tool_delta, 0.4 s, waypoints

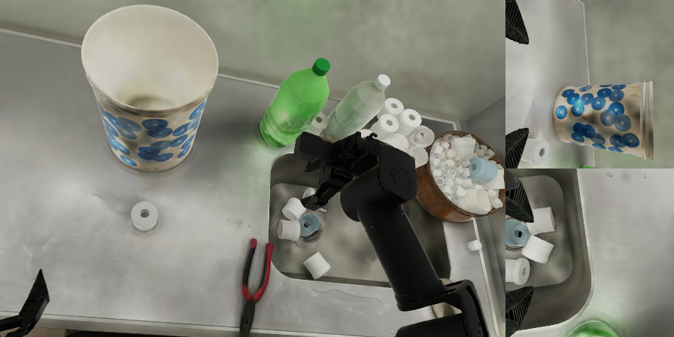R 339 801 329, -15 99 7, 19 -5 98, 78. L -226 691 116, 19 28 94, 98 1 -21, 95. Camera 984, 23 89 40, 97 -25 0

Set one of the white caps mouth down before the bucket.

R410533586485473505501
